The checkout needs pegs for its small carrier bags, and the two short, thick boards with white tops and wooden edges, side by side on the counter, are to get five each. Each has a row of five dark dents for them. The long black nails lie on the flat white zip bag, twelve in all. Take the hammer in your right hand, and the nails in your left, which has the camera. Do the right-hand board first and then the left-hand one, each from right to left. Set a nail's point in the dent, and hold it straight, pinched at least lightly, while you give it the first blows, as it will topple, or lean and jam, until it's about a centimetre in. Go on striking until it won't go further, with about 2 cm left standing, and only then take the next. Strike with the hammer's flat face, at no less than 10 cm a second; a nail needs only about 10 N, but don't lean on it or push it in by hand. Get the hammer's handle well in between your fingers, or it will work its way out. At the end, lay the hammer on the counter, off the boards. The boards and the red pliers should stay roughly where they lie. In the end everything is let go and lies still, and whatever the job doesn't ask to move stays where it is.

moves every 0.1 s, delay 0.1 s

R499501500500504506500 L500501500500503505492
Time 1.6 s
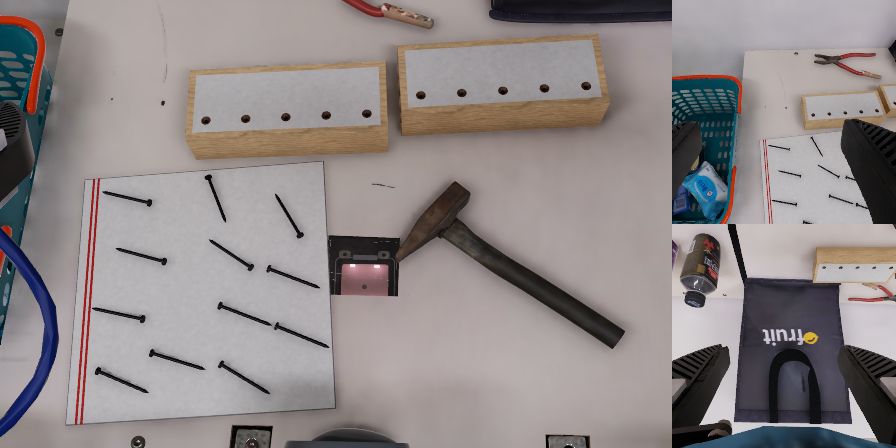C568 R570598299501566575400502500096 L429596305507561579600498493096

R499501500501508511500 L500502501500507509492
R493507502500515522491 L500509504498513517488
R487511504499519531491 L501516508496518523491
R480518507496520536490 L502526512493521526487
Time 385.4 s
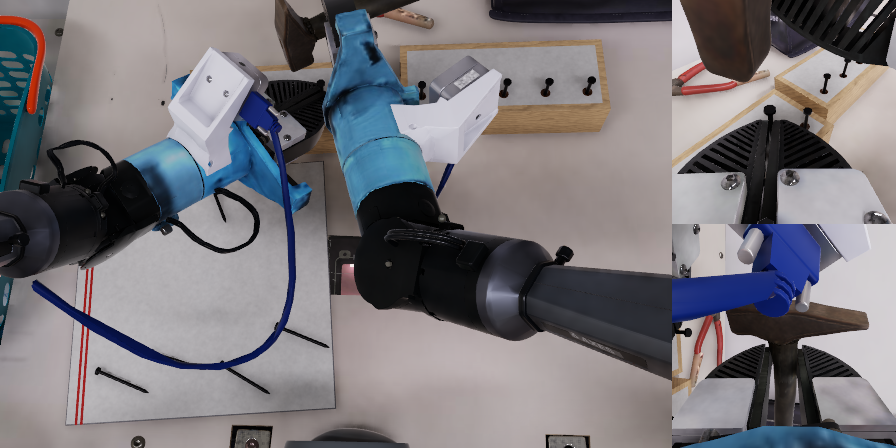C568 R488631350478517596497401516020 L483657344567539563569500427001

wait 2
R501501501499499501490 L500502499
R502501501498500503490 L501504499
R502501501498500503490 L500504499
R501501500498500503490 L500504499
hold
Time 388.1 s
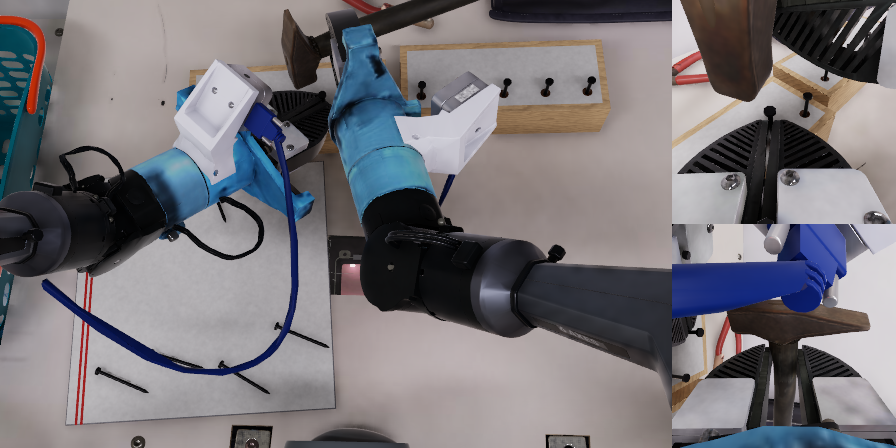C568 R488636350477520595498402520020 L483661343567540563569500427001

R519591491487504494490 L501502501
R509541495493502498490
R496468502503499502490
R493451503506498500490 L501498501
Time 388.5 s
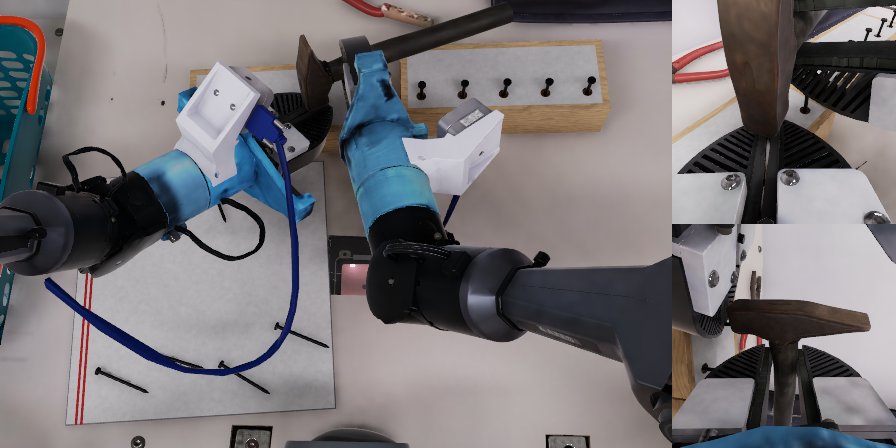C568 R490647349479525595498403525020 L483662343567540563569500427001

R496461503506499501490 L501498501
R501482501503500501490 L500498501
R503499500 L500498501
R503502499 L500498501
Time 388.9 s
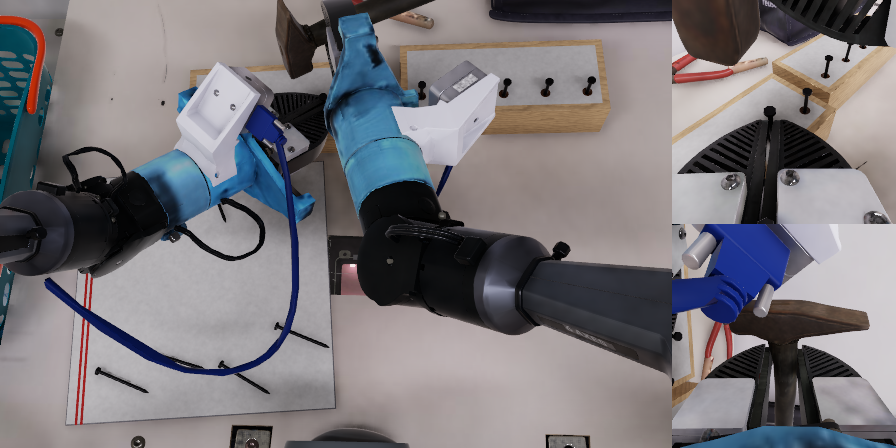C568 R487635350477519595499402519020 L483662343567540563569500427001

R503502499
R503502499
R503501500
R502500500
hold
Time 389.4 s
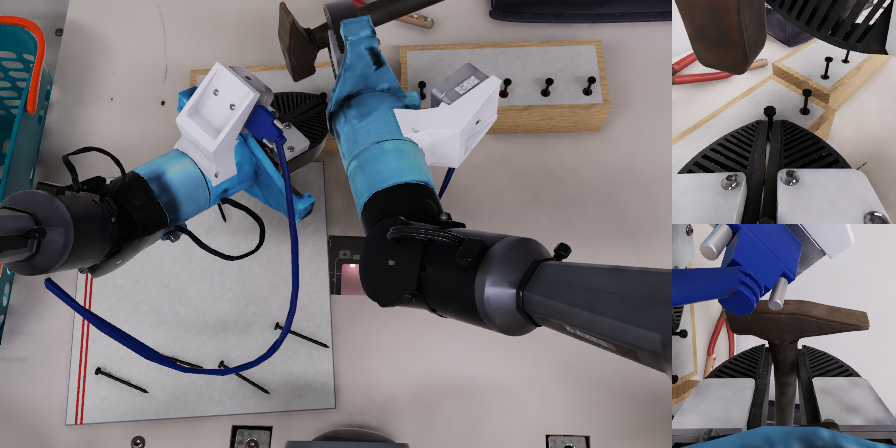C568 R488636350477520595498402520020 L483662343567540563569500427001

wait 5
L501500500500501501519
L501500500500501501519
L500501499499500501513
L498504498
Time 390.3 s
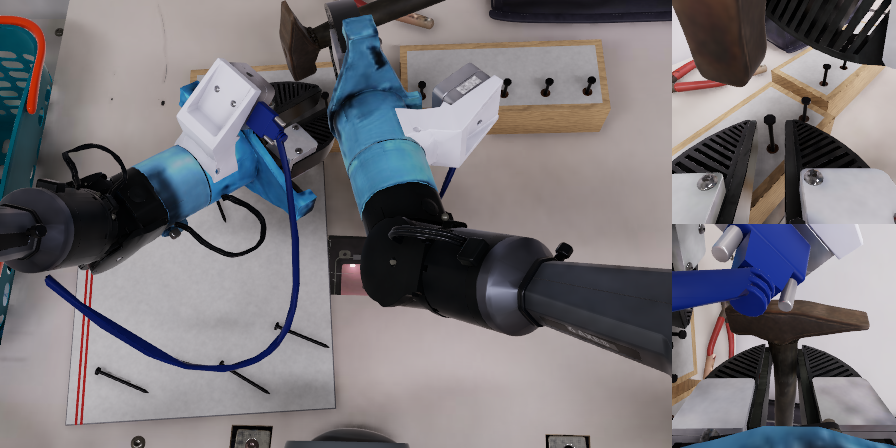C568 R488635350477520595499402520020 L484660344568538563568501426018

L497504498
L497504498
L498504498
R501499500 L490498489499498501500
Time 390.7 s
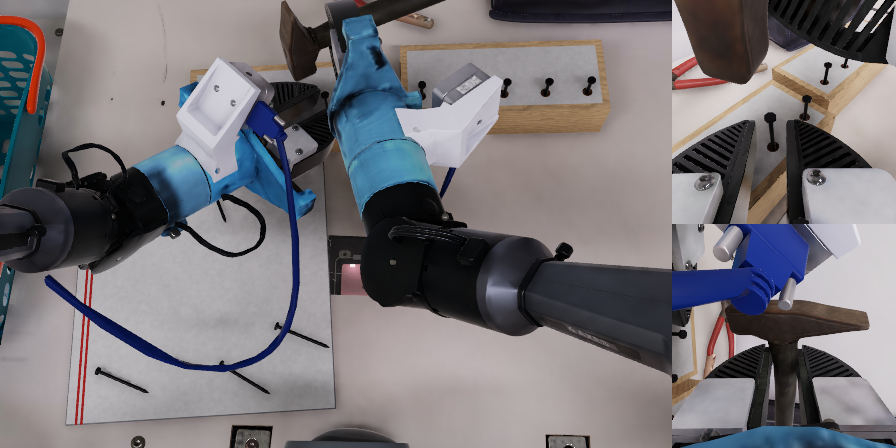C568 R488635350477520595499402520020 L483661344567539563568500427019

R502498500499501500490 L483494480500497500500
R502498500 L473491465496490500500
L465490455492484501500
R506540496494501497490 L462492451486478499500
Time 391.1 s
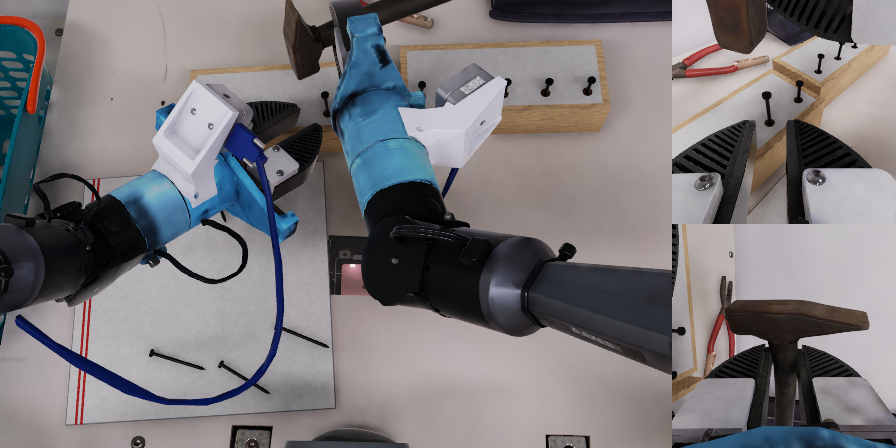C568 R489635350478520595500402521020 L477658336563541566572500431019

R512581492489502494490 L464496449483476496500
R504536497495500497490 L467501450480475491500
R492473502504498501490 L469504451478475487500
R489452505507497501490 L472507453476475483500
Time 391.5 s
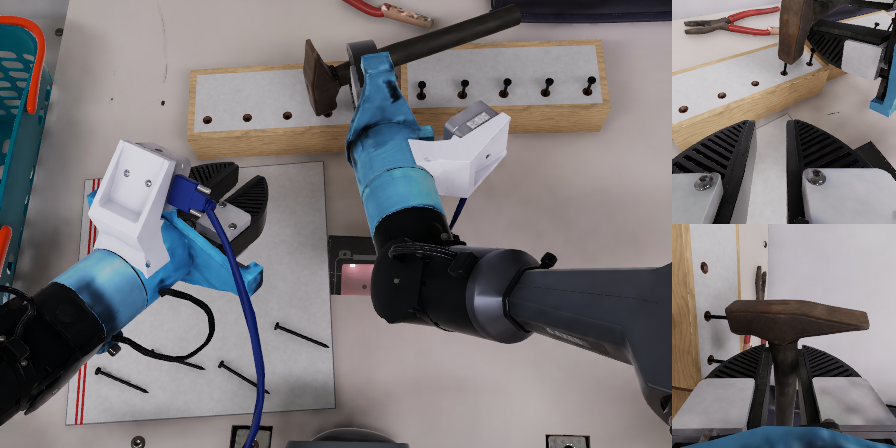C568 R492647349480527594498404527020 L465654320547550573587487453019

R492462504506498501490 L475508455475475481500
R503526498497501498490 L478510458473476480500
R512583492488502494490 L481511461472477480500
R504540497494501497490 L484511465471477482500
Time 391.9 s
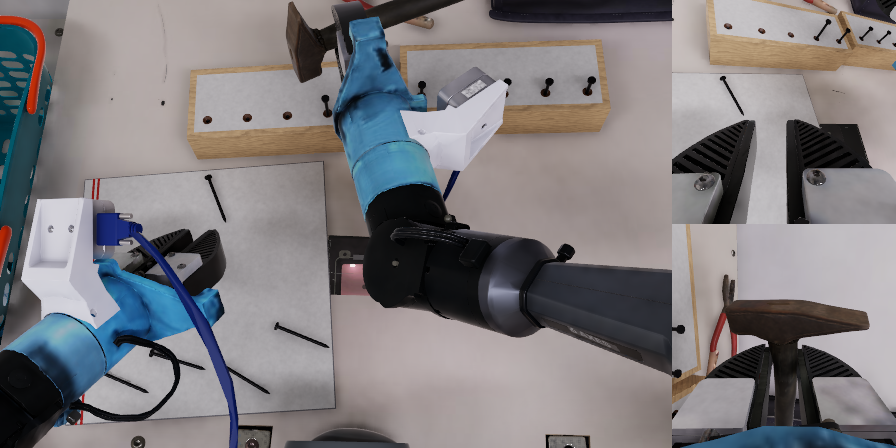C568 R490640350479522595499403522020 L456655306537561570591461486019

R492475502503498501490 L488508469471477483500
R489452505507497501490 L490506473470476485500
R491463504506498501490 L490507475469475487500
R504530498496501497490 L492507478469476488500
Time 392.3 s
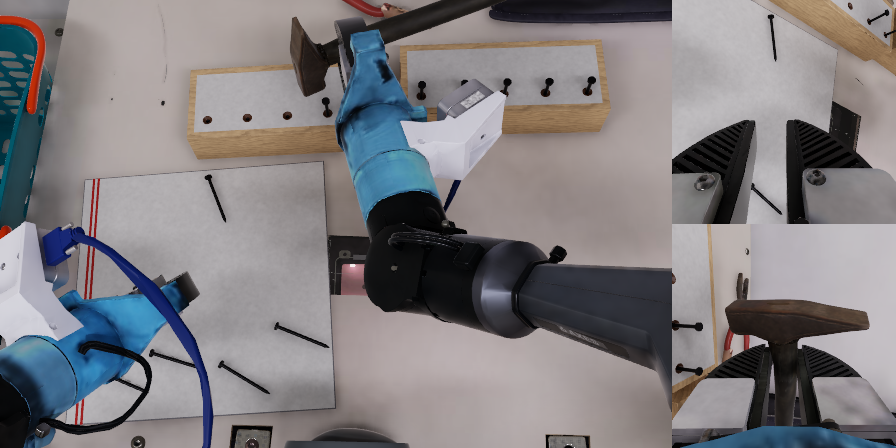C568 R489639350479523595499403523020 L451658296532575558581447526019

R514590491487503494490 L494509479468476490500
R506544496493501497490 L496510482467477491500
R493475502503498501490 L496510484466477491500
R495456504507497499490 L497511486466477491500
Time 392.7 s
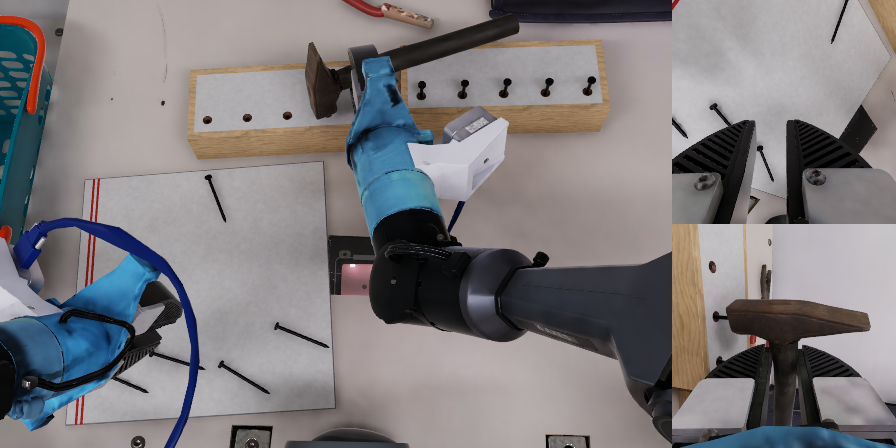C568 R492650349481528594498404528020 L448660289526589537562455564019

R504465504506498500490 L500510487466478491500
R513484503503500500490 L501510490468481491500
R517498502 L502510492469482492500
R513502501 L502507494476487493500
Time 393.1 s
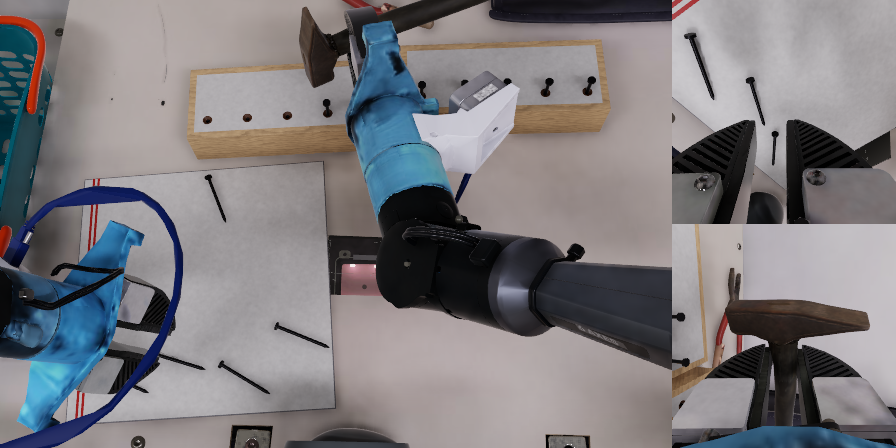C568 R493639350480522595499403522020 L447663286528596510540479589019

R508501500 L503505495482491495500
R502500499 L503503496489495496500
L503501497494498497500
R498502499 L502500498496499498500
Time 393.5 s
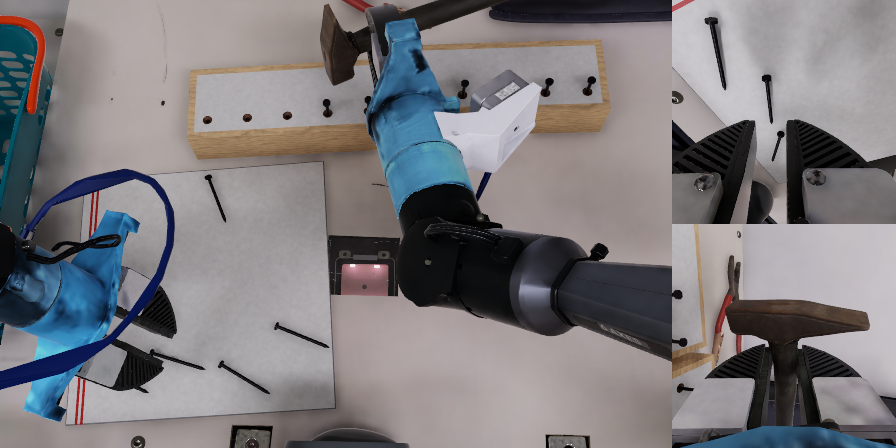C568 R497638350481522596499403522020 L447665285531595496531494595019

R498503499 L502500498497500499500
R498502499 L502500498497500499500
L502500498
L502500499
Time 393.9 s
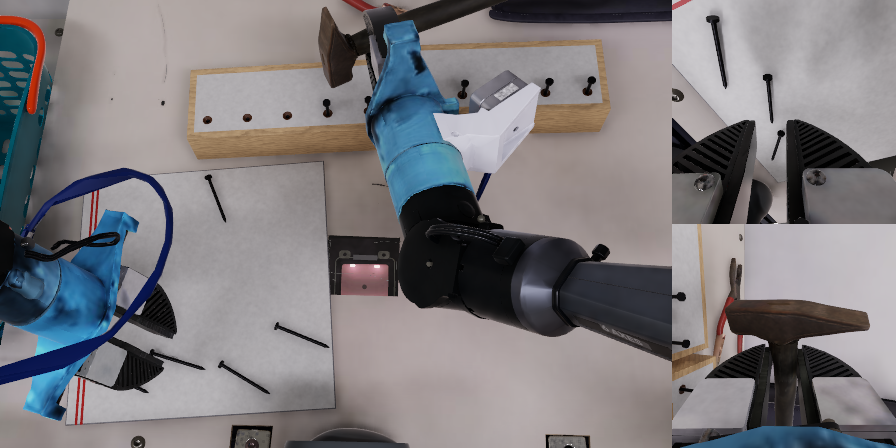C568 R496639350480523595498403523020 L447665285532595495530495595019

hold
hold
hold
hold
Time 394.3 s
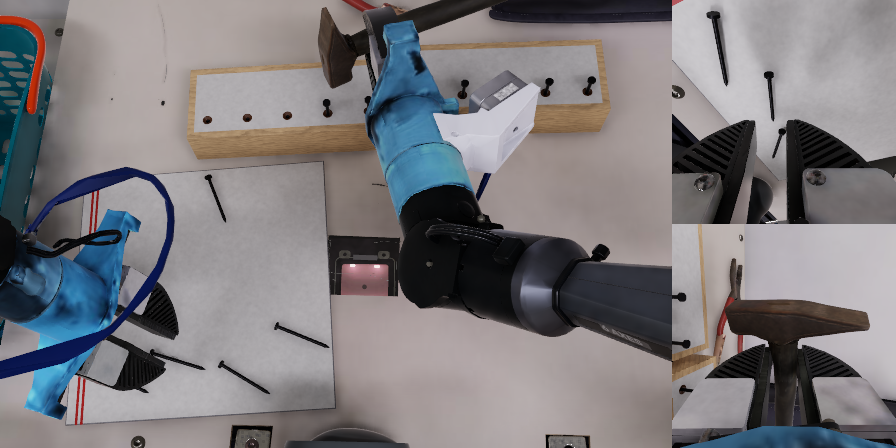C568 R496639350479523595498403523020 L448665285532594493530497595019

hold
L500507499
L500514499499500500500
L500522500498500500495
L499527500498500500495
L499524501499500500494
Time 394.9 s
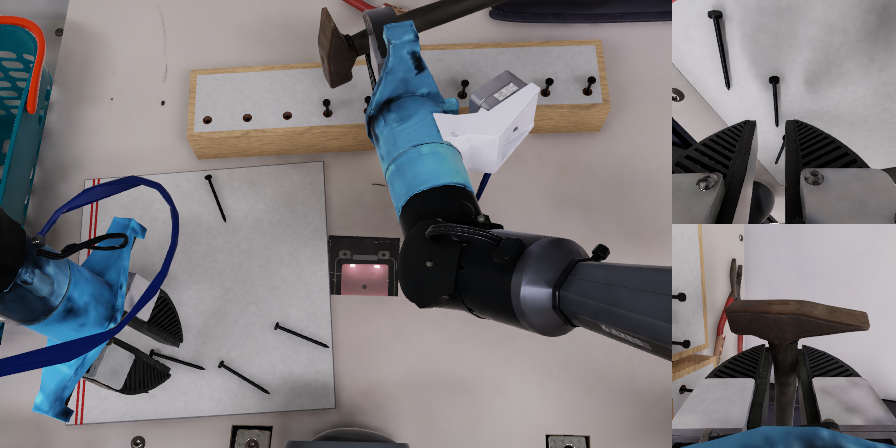C568 R496639350479523595498403523020 L448669284533594490529500596016

L498520501
L499514500
L499510500500501500500
L499506500
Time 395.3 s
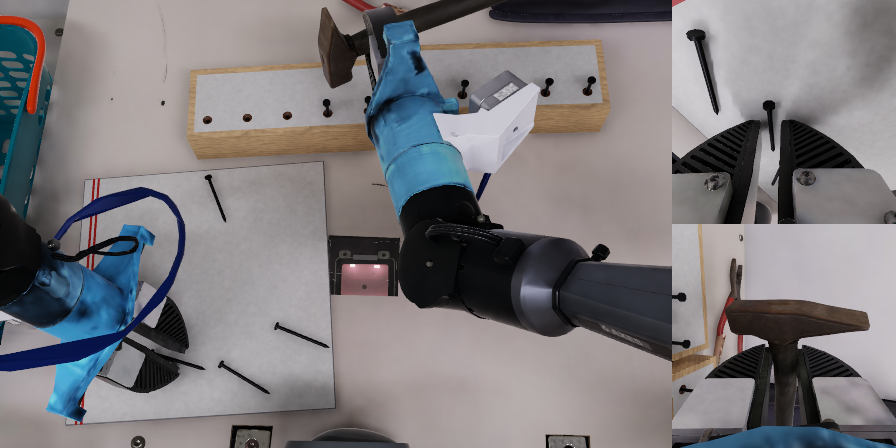C568 R496639350479523595498403523020 L448674285533594489529501596012

L498504499
L498504499
L499504499
L499504499
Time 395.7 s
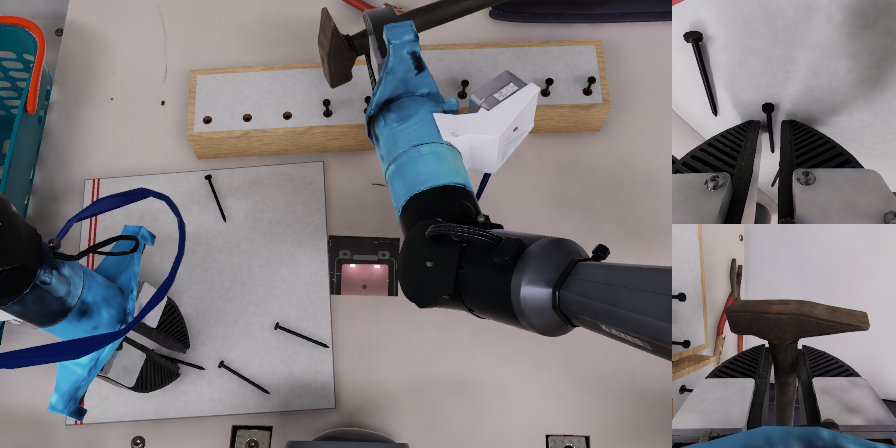C568 R496639350479523595498403523020 L448675285533594489529501596012

L499503499500500501488
L499503499500500501488
L498503499
L498503500
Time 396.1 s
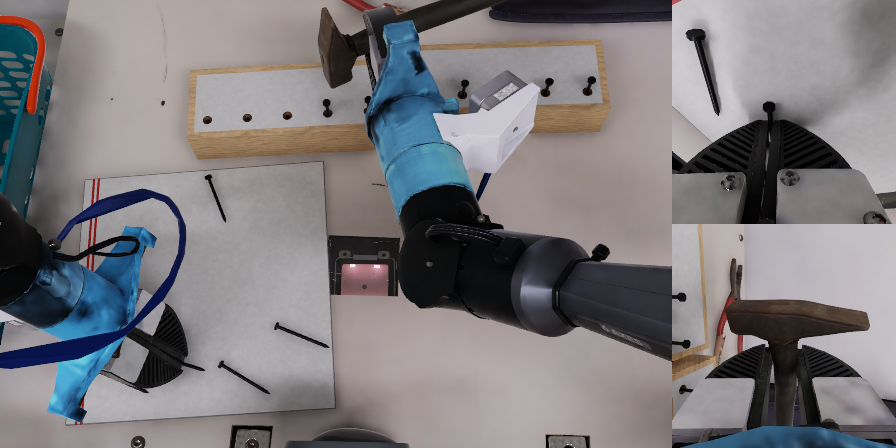C568 R496639350479523595498403523020 L448675284534593488529502596001

L498503500
L499503500
L498503500
L498503500
L498497501506500501499
L499491502512501501499
L500484504522506503499
L501478507530512505499
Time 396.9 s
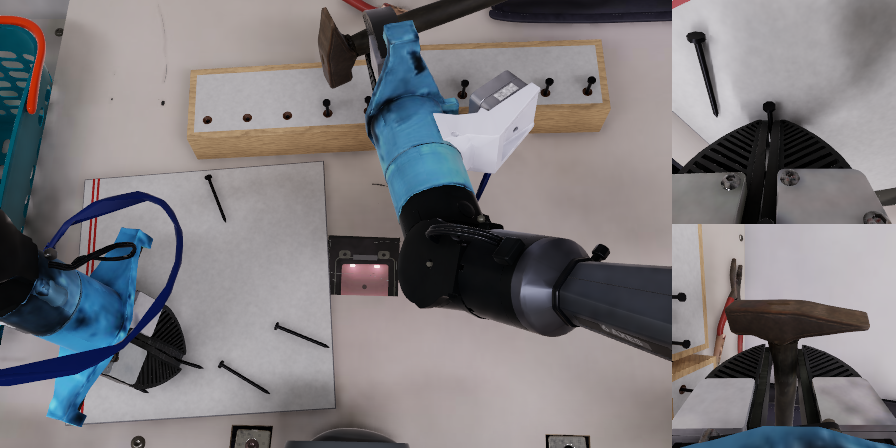C568 R496639350479523595498403523020 L448674285533594496529494596001

L502477508534517507499
L501478509535520508499
L502479513536521509499
L503478515536523510499
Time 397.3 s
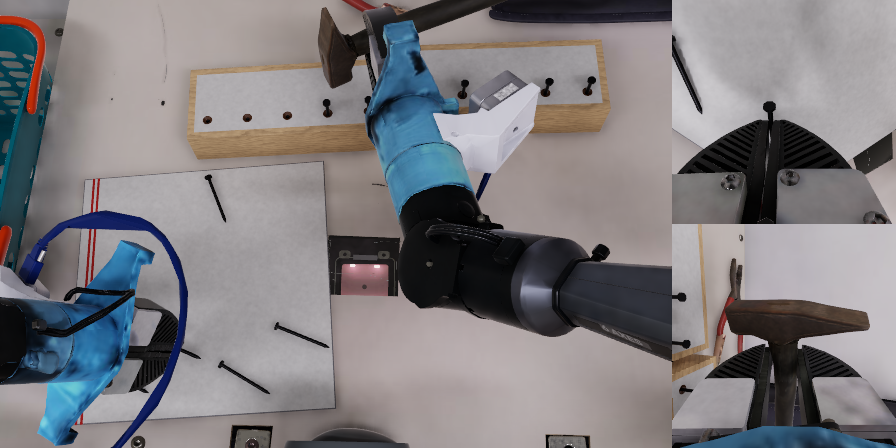C568 R496639350479523595498403523020 L449667287530592524546464581001

L504478517536523510499
L504478519537523510499
L505477522537523511499
L507476524536523512499
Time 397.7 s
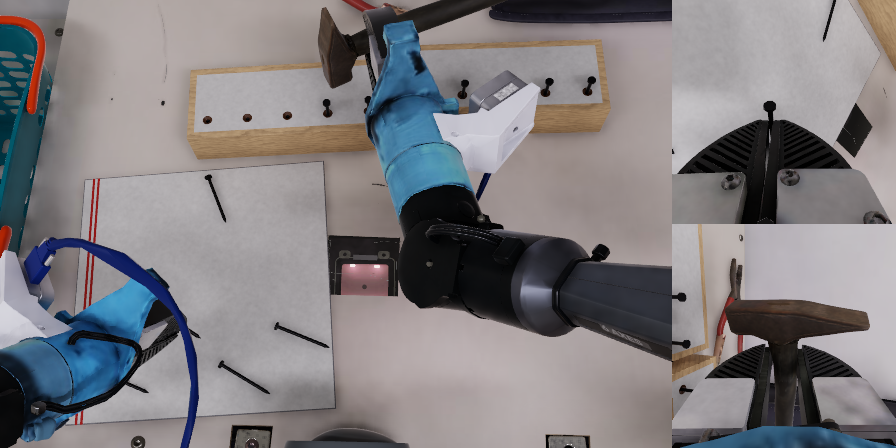C568 R496639350479523595498403523020 L450662291531580550568444548001

L509475527536523514499
L511474529536523516499
L513474531535523519499
L515474533534523521499
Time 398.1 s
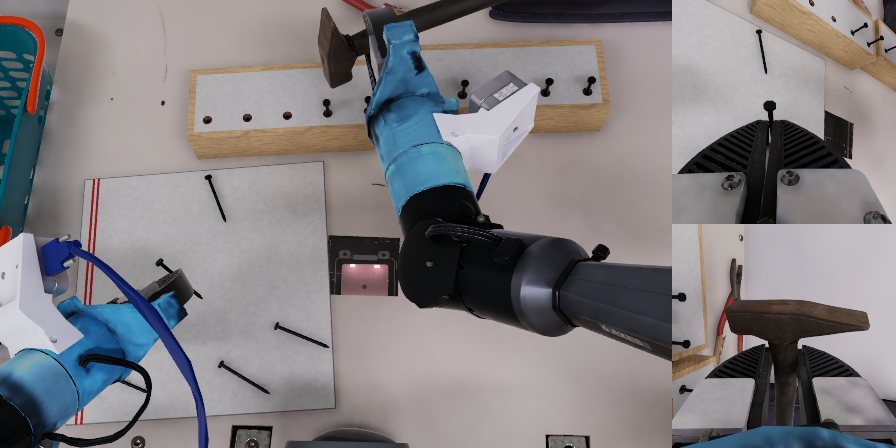C568 R496639350479523595498403523020 L453657300536563569583445507001

L518478535531523523499
L519480537530522523499
L521483540528523522499
L522485542527523522499
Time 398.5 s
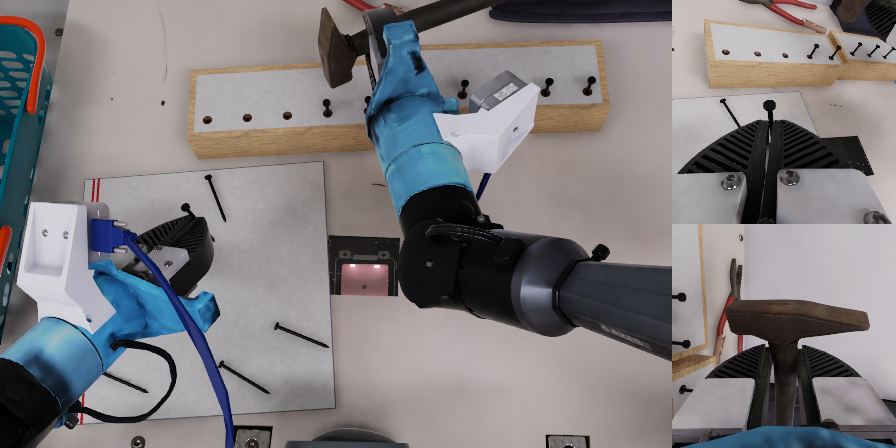C568 R496639350479523595498403523020 L457653310540550577591467475001

L524490540523524517499
L524491540520524512499
L521494531513518506499
L518497522508513503499
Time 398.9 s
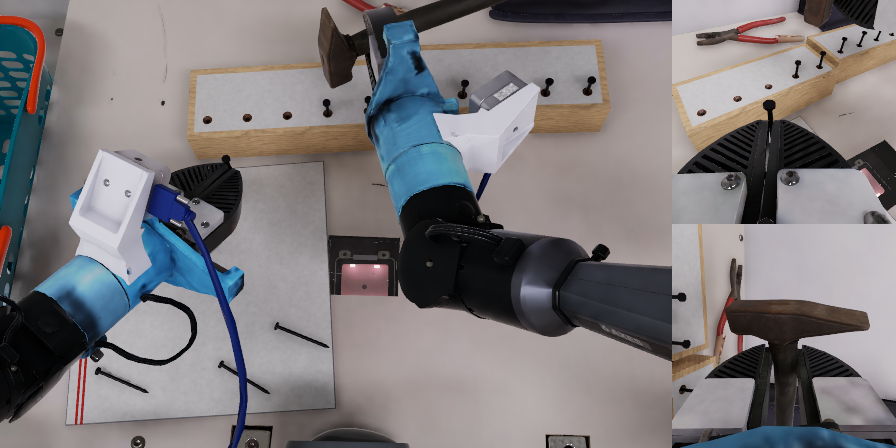C568 R496639350479523595498403523020 L464654323551543575584495446001

L511495514505507501499
L505493508503503500499
L503492505503502499499
L502492504503501499499
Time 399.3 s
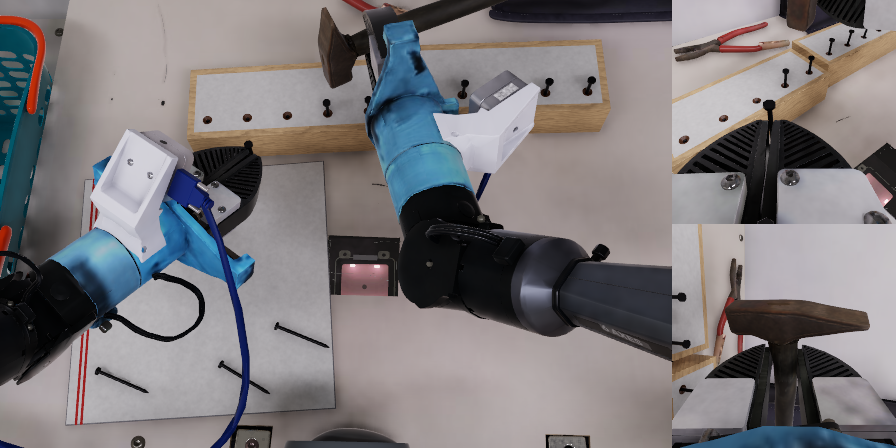C568 R496639350479523595498403523020 L467655327556542571579499439001

L502491504503501499499
L502491504
L501493503
L501494502
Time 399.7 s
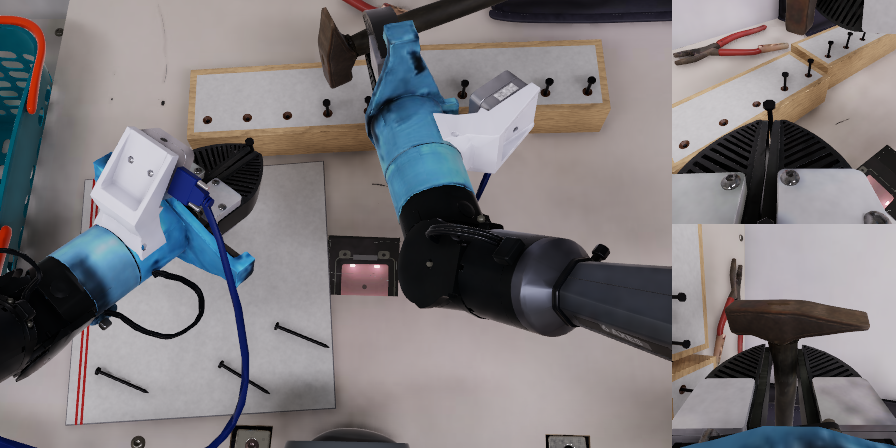C568 R496639350479523595498403523020 L468655327557541571578499438001

L500496501
L500498501
hold
hold
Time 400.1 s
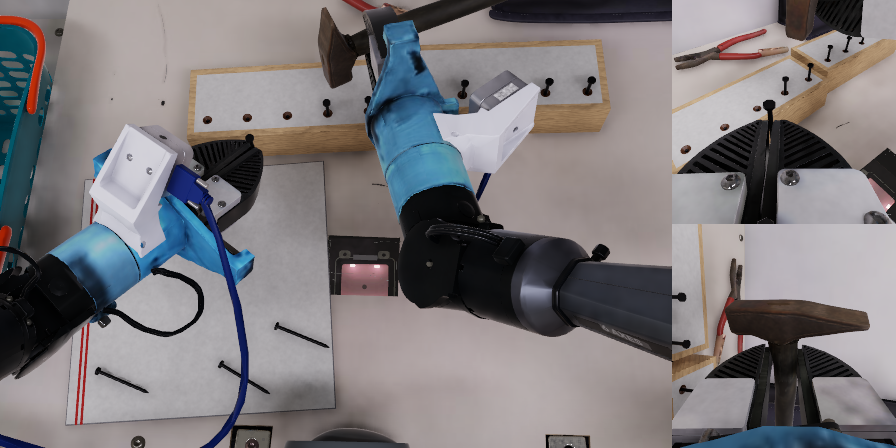C568 R496639350479523595498403523020 L468654328557540571578500438001

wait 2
R500497500 L502499507
R499494501501499500490 L505500514
R495488500502497499490 L509503525
R491482500503496499490 L512507533
R481478500504495499490 L512510532
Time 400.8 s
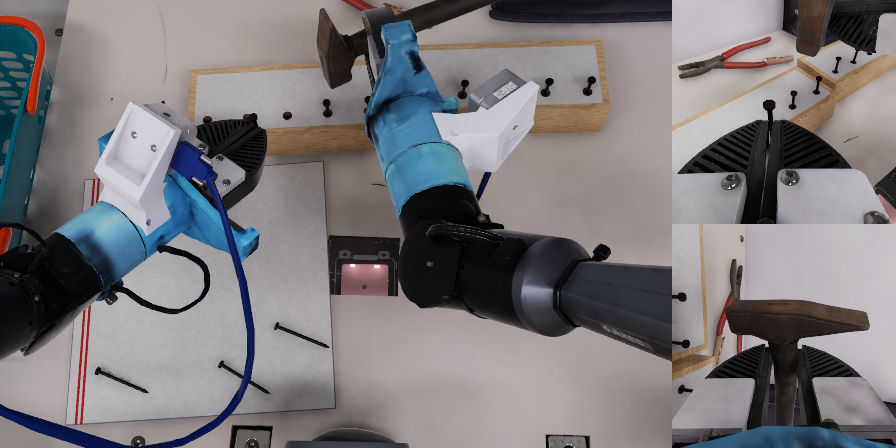C568 R495638350478523595496403522020 L469653334557539572579499438001

R472476501504494499490 L511511528
R463480500504494499490 L508512518
R457488498503494499490 L507512510500500501499
R463497498501495499490 L505510504
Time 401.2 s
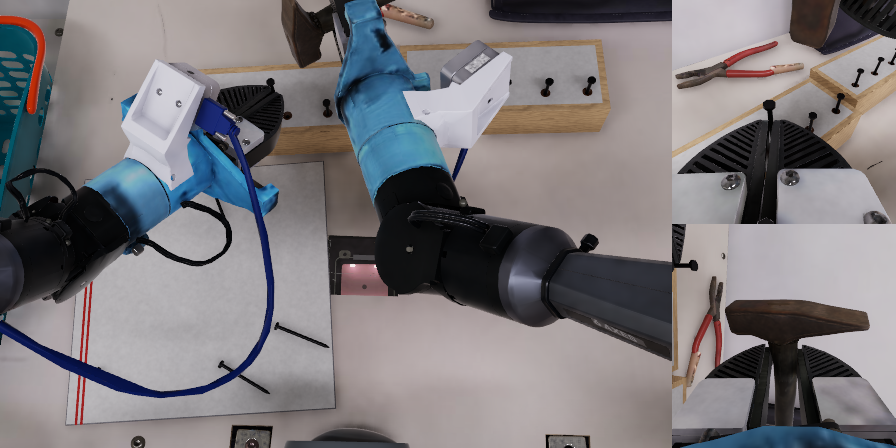C568 R487631351474517595494402516020 L472655343557539572579499439001

R471502498500496499490 L504508501
R483502499 L503506500
R492500500 L503505499
R497499500 L503505499
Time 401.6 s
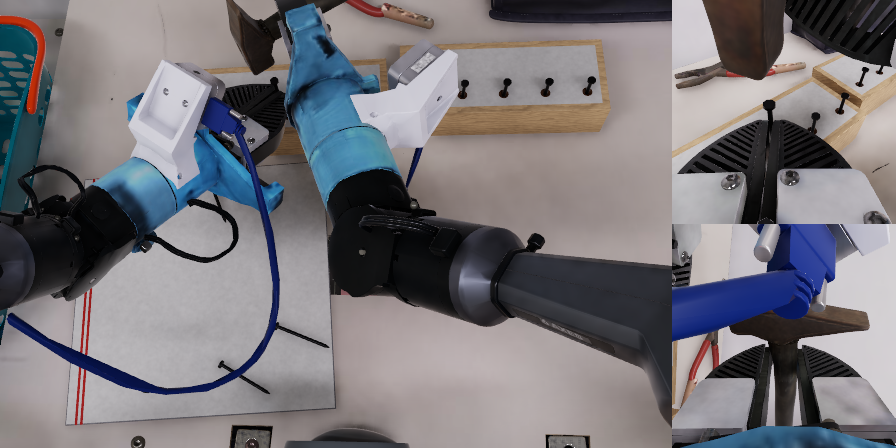C568 R478631350469517594491402515020 L472656344556539573579499439001

R498498500 L502505499
R497498500 L502504499
R498499500 L501502499
hold
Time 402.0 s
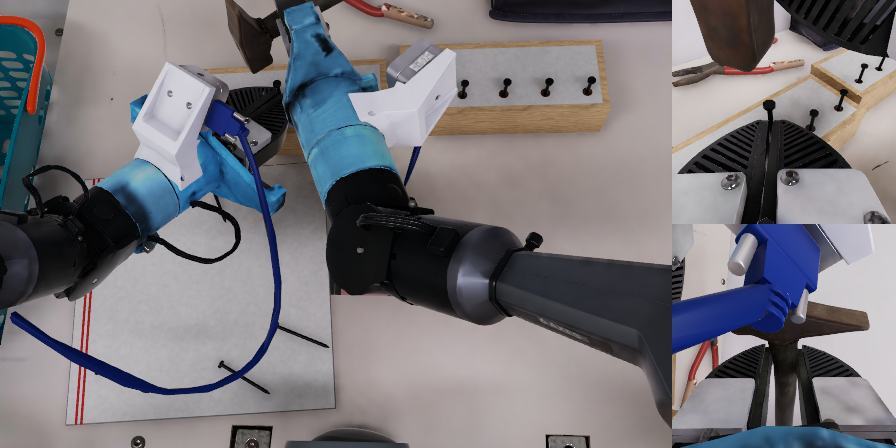C568 R478631351470517594492402515020 L473657343556540572579499439001

hold
hold
hold
hold
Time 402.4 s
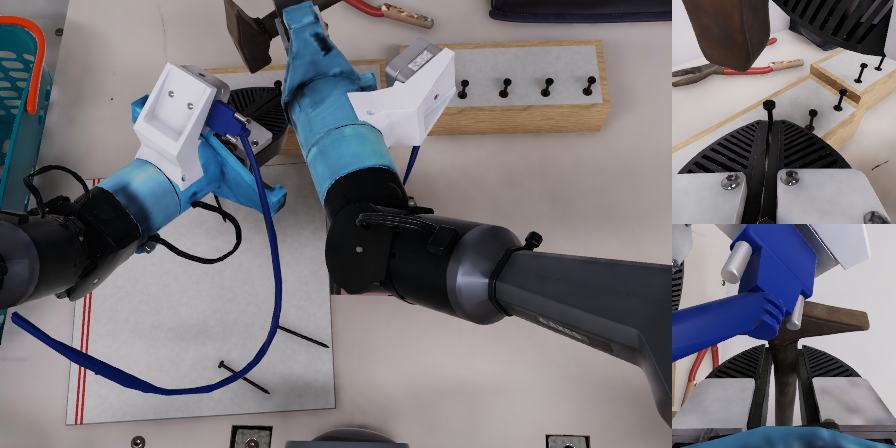C568 R478631351469517594492402516020 L473657343557539572579500439001

R502500500498501503490 L500502499
R503501500495501506490 L501503499500501500499
R503500500495500506490 L500504499
R502499500497500505490 L500506499
R503496501499501503490 L499504499
R504494501 L499503499
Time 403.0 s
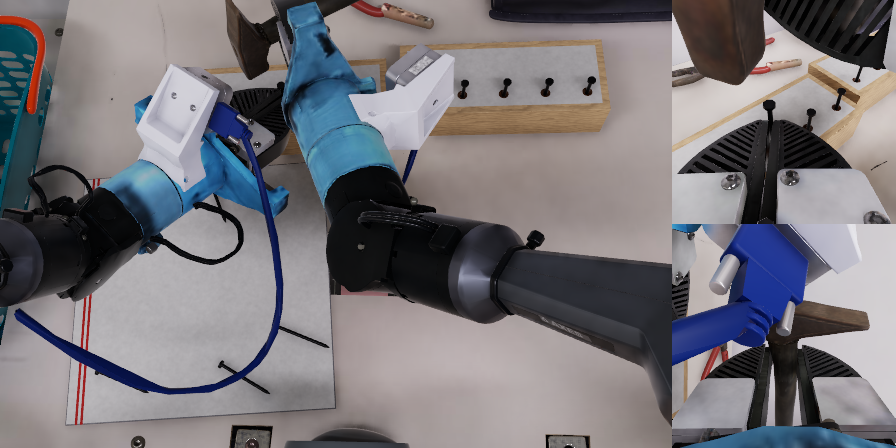C568 R477633350468521593496402520020 L474658343557539572578500438001

R512541497494502498490 L498502499
R520586493488503494490 L498502499
R510534498496502498490 L498503499
R497464504505500502490 L498502499
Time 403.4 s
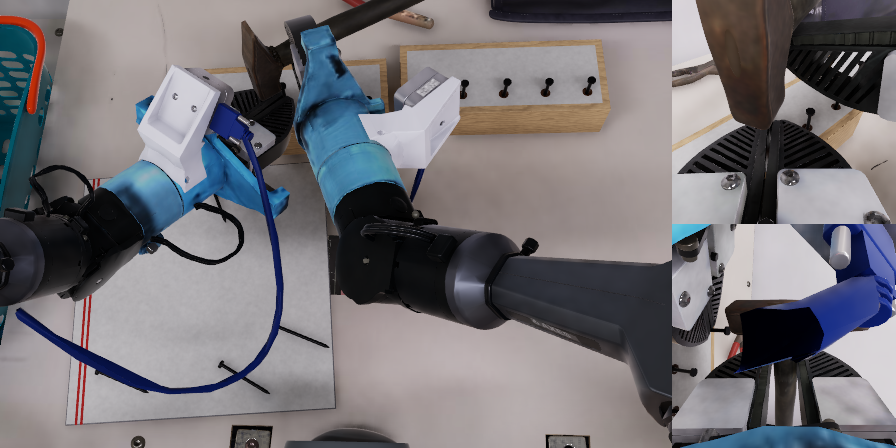C568 R479643349470526592497403526020 L474659343557540572578500437001

R495449506508499501490 L499498500
R497459505507499502490
R509526498497502498490 L499500500
R520590493488503492490 L499502500
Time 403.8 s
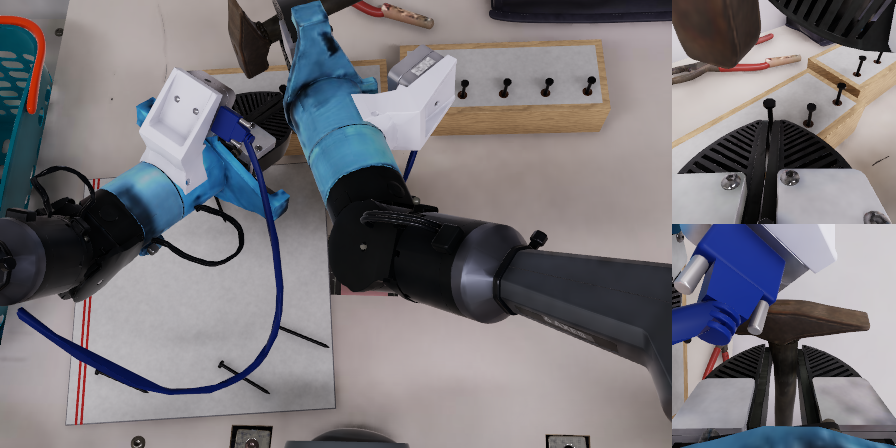C568 R477633350468520593498402521020 L474659343557540572578501437001

R510540498495502496490 L500502500
R497468504504499502490 L500503500
R494450505508499500490
R497460504507500501490
